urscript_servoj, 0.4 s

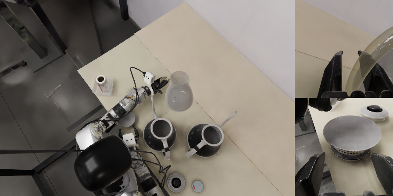R joints -29 -24 75 -22 27 18 -16, 141 132 31, 32 89 -32, 94 -34 0, 59. L joints -29 20 10 13 -41 15 1, 435 211 97, 99 -2 -10, 3 -91 42, 18. Camera 102 -88 996, 21 29 -94, 81 -59 0
servoj([-0.5130, -0.4110, 1.3090, -0.3842, 0.4677, 0.3178, -0.2867]) # right
rq_move(70) # right
servoj([-0.5114, 0.3461, 0.1810, 0.2322, -0.7175, 0.2558, 0.0129]) # left
rq_move(199) # left

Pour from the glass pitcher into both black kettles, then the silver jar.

rq_move(67) # right
servoj([-0.5335, 0.3507, 0.1919, 0.2081, -0.7400, 0.2095, -0.0066]) # left
rq_move(255) # left
